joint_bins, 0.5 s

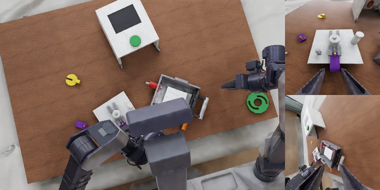R joints -20 84 -41 23 51 -2, 253 -288 190, 18 66 -73, -21 -70 -68, 33. L joints -65 124 -50 -5 52 -74, 206 72 61, 47 14 -87, 30 -95 0, 36. Camera 136 39 1342, 15 -4 -99, -28 -96 0

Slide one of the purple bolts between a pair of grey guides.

128 128 128 128 128 128 90 127 127 130 125 127 130 0
